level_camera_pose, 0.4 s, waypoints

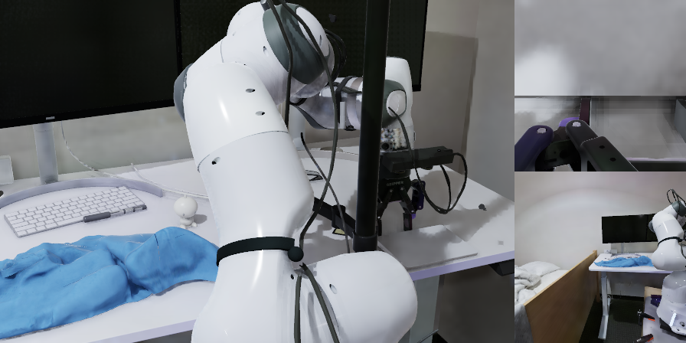R 274 558 1108, 7 98 -17, -94 0 -35, 66. Camera 567, 0 36 93, 100 0 0
R569639527507598483406500465066

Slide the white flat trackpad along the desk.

R570640524508598480407500464066
